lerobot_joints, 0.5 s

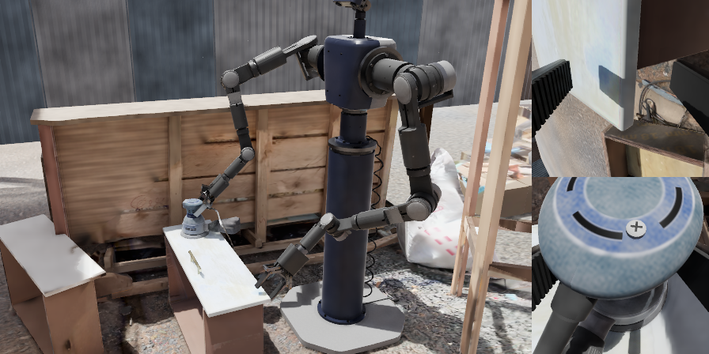R joints -24 82 108 77 3 -56 -17, 576 -291 479, 70 -8 -71, -11 -99 0, 73. L joints -77 -83 143 -77 61 51 -1, 458 237 375, 73 5 -68, -68 -4 -73, 72. Camera 966 1602 1333, -33 -88 -34, -94 35 0
{"right_j1.pos": -24.4, "right_j2.pos": 81.8, "right_j3.pos": 107.7, "right_j4.pos": 76.8, "right_j5.pos": 3.0, "right_j6.pos": -56.0, "right_j7.pos": -17.2, "right_grip.pos": 97, "left_j1.pos": -77.3, "left_j2.pos": -83.2, "left_j3.pos": 143.0, "left_j4.pos": -76.6, "left_j5.pos": 61.5, "left_j6.pos": 51.1, "left_j7.pos": -1.3, "left_grip.pos": 96}

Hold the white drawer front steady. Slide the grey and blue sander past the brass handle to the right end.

{"right_j1.pos": -16.7, "right_j2.pos": 80.9, "right_j3.pos": 107.3, "right_j4.pos": 93.1, "right_j5.pos": 4.6, "right_j6.pos": -64.8, "right_j7.pos": -17.5, "right_grip.pos": 99, "left_j1.pos": -72.8, "left_j2.pos": -80.3, "left_j3.pos": 145.4, "left_j4.pos": -91.8, "left_j5.pos": 57.8, "left_j6.pos": 59.0, "left_j7.pos": 7.7, "left_grip.pos": 99}
